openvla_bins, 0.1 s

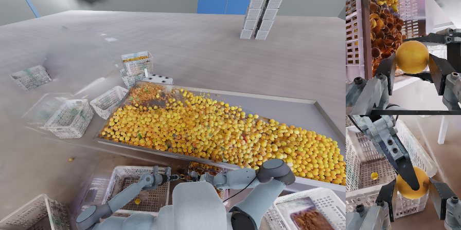R 73 492 1068, -86 12 50, 29 -69 66, 38. L 71 492 1067, 85 16 50, 51 -47 -72, 38. Camera 1504, -2 -70 -72

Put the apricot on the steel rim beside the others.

128 128 128 128 128 128 78 128 128 128 128 128 128 78
